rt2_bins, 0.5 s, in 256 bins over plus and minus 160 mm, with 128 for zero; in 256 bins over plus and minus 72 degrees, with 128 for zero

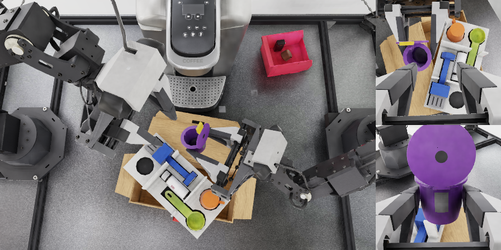R -42 -4 257, 42 89 -14, 89 -44 -10, 41. L -52 47 397, -29 -58 -76, -90 43 2, 39. Camera -165 1 815, 27 2 -96, 1 -100 -2

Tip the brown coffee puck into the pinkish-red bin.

0 122 141 131 126 122 129 148 128 128 128 128 128 128 112
